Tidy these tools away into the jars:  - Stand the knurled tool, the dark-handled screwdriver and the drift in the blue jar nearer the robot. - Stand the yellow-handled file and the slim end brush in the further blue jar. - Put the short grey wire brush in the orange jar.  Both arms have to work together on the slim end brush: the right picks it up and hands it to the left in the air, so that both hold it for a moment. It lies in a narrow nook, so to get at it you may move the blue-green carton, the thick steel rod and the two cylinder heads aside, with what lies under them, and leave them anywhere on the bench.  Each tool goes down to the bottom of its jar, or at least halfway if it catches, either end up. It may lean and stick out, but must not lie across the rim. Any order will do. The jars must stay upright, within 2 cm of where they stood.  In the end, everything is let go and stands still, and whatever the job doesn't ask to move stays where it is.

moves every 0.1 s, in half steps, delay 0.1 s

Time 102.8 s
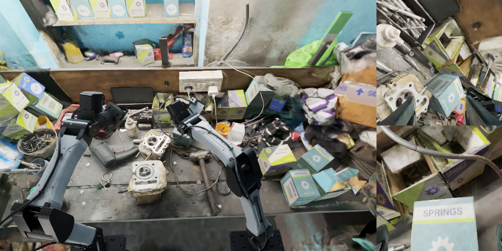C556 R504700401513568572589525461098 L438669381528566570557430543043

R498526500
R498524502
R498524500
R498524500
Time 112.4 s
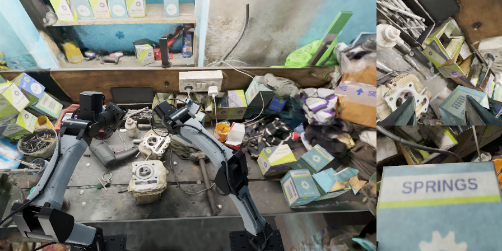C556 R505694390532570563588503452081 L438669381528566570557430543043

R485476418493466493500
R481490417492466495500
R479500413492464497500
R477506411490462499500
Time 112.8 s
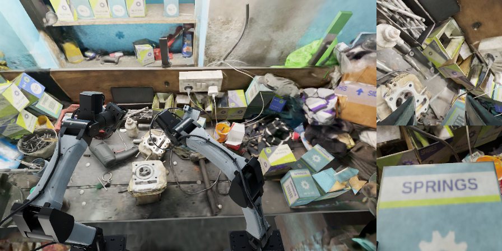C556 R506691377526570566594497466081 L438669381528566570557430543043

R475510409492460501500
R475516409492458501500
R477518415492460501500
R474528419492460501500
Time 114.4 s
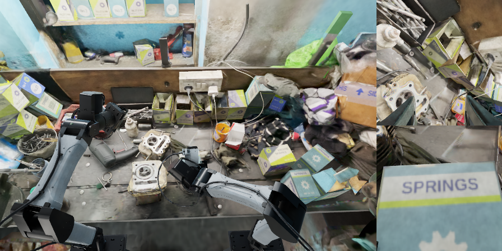C556 R504712348496570571599496510081 L438669381528566570557430543043

R485546486492492501500
R485550486490492501500
R486546484488492499500
R484550482486492499500
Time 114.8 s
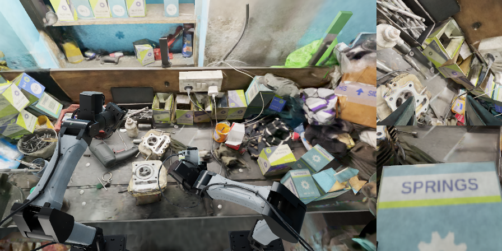C556 R503713349495568574599497510082 L438669381528566570557430543044

R482554484486492501500
R484554484486492501500
R484552482484492498500
R486552482484490498500
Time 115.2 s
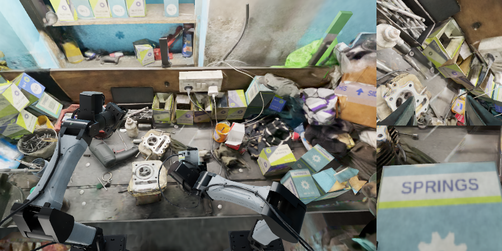C556 R503713349494566575600498510082 L438669381528566570557430543044

R486552482484490498500
R486550480482490496500
R486548480482492496500
R486548482482492496500
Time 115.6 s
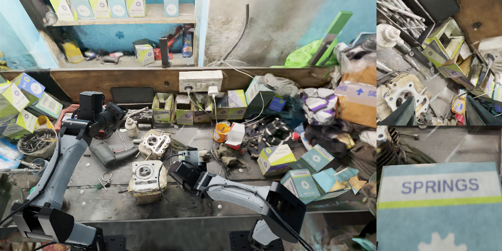C556 R503713349494566575599498510082 L438669381528566570557430543044

R488544483484492498500
R488542485484492498500
R490538485486492499500
R490538485486494499500
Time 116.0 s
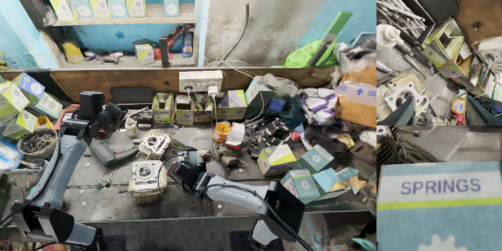C556 R502714348494567574599498511082 L438669381528566570557430543044

R490522479482492498500
R491504473480492498500
R487496466478490500500
R479484470483492506500
R476476483491494511500
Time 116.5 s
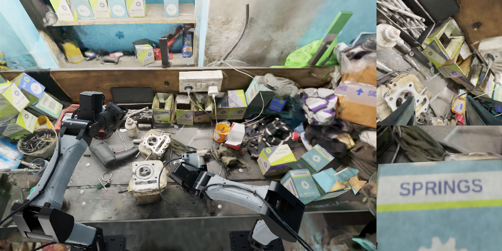C556 R504718344496575567599493514082 L438669381528566570557430543044

R476478483495496512500
R476480483497496512500
R475484487499496512500
R477488492501496512500
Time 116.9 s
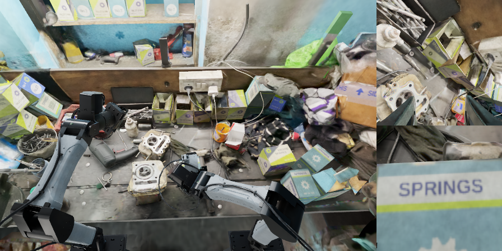C556 R504719342496577563599493515082 L438669381528566570557430543044

R479490492501496512500
R481498492501496510500
R483502490499496508500
R483502490499496508500
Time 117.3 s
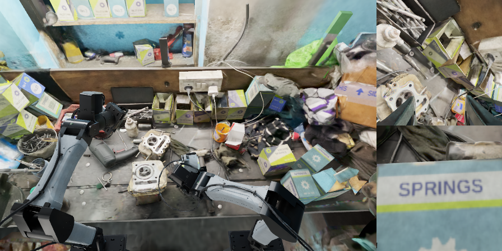C556 R504719342494577563599495516082 L438669381528566570557430543044

R483498492499496508500
R485498490499496508500
R485498490499496506500
R485498490497496506500
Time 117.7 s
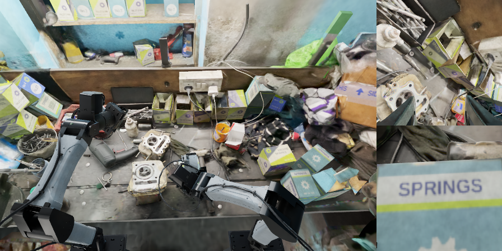C556 R503720342494577564599495515082 L438669381528566570557430543044

R485498490497496506500
R485496490497496506500
R485498490497496506500
R489496493
R494496497
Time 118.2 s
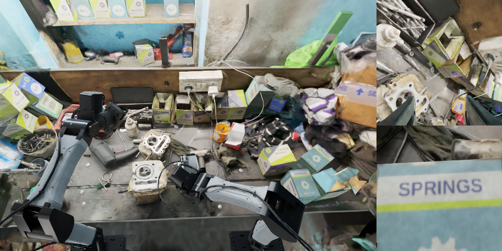C556 R502720341491577563598497517081 L438669381528566570557430543044

R498494502
R498494502
R500494502
R500494502
